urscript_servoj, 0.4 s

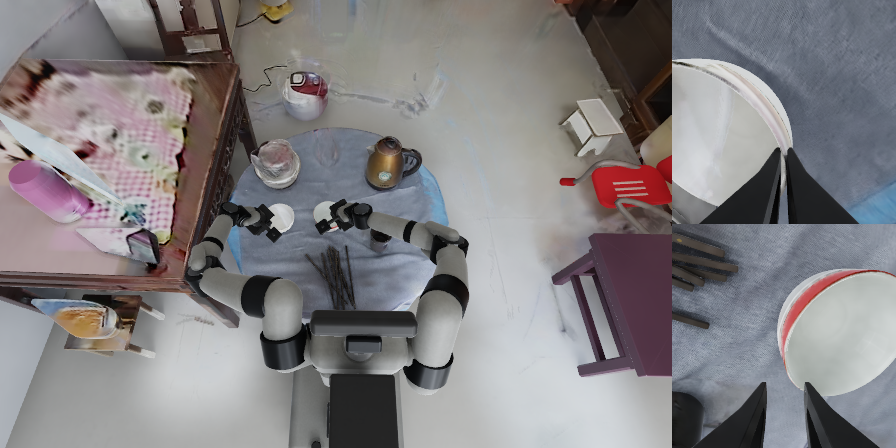R joints -55 17 -75 -81 -24 23 -54, 499 33 121, 23 15 -96, 80 54 27, 24. L joints -41 51 -47 -67 -42 -37 -42, 493 307 91, 19 -19 -96, -68 68 -27, 4. Camera -140 48 1279, 48 0 -88, 1 -100 0
servoj([-0.9564, 0.2912, -1.3045, -1.4221, -0.4160, 0.4064, -0.9342]) # right
rq_move(188) # right
servoj([-0.7101, 0.8840, -0.8280, -1.1778, -0.7404, -0.6513, -0.7251]) # left
rq_move(245) # left

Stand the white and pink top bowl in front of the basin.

servoj([-0.9085, 0.2284, -1.2937, -1.3263, -0.4525, 0.3756, -0.9150]) # right
rq_move(190) # right
servoj([-0.6919, 0.8577, -0.8125, -1.1457, -0.7738, -0.6591, -0.7097]) # left
rq_move(255) # left
